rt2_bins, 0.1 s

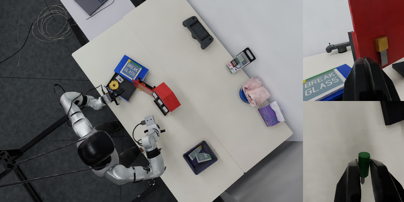R 291 -60 84, 31 22 -93, 92 -32 23, 11. L 266 203 141, 96 -20 22, -16 -97 -19, 0. Camera 229 -99 1504, 9 12 -99, 80 -60 0

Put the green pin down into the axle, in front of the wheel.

0 131 131 133 136 120 120 255 128 128 128 128 128 128 255
